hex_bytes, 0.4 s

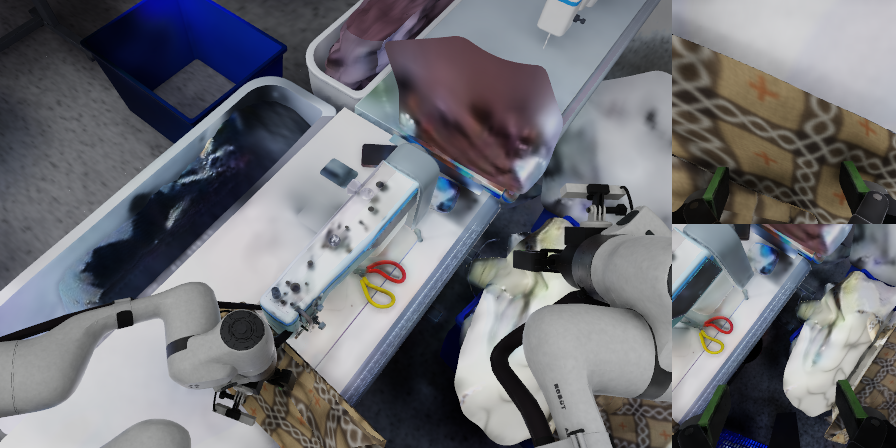R 346 753 363, -2 86 51, 100 2 0, 86. L -165 1138 254, -3 100 0, -96 -3 29, 86. Camera 1161, 0 87 49, 100 0 0

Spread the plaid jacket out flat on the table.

80080080080080080000084176084780280080B001
